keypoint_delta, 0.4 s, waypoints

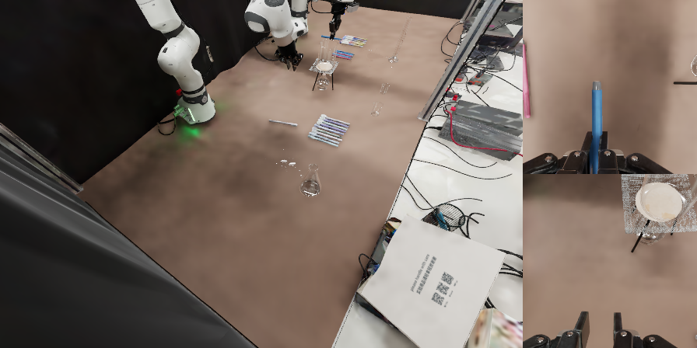R 95 625 1081, 21 92 33, 86 -2 -50, 25. L 359 680 1456, -12 97 -21, -53 -24 -81, 9. Camera 840, -7 81 59, 100 8 0

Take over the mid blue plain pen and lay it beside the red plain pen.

R496552459469519430488507490 L563583514531515554522501541
